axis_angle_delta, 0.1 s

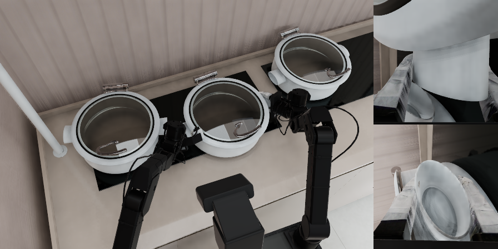R 541 -406 73, 87 36 -34, -35 -5 -94, 47. L 496 -37 69, 68 -45 -58, -68 -10 -72, 61. Camera -111 148 1120, 51 -17 -84, -32 -95 0

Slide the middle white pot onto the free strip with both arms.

right position: -4.9 0.7 0.2; rotation: 0.26 0.49 -0.83 1.8; gripper: 0.2
left position: -4.0 0.6 0.1; rotation: 0.00 0.60 -0.80 2.7; gripper: 2.2
